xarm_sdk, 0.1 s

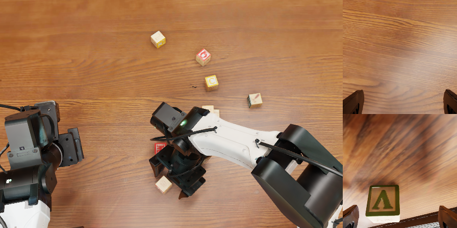R 156 54 33, -38 32 -87, -70 -71 4, 72. L 236 292 153, 55 9 -83, 17 -99 0, 72. Camera 12 33 907, 35 2 -94, -1 -100 -2
right.set_servo_cartesian([156.0, 54.3, 32.7, 177.3, 29.3, -45.6])
right.set_gripper_position(615)
left.set_servo_cartesian([236.0, 291.5, 152.6, -179.9, -34.0, 9.6])
left.set_gripper_position(614)

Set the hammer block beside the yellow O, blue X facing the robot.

right.set_servo_cartesian([180.9, 44.6, 65.2, 181.6, 26.7, -40.2])
right.set_gripper_position(619)
left.set_servo_cartesian([236.0, 291.5, 152.3, -179.9, -34.0, 9.6])
left.set_gripper_position(622)
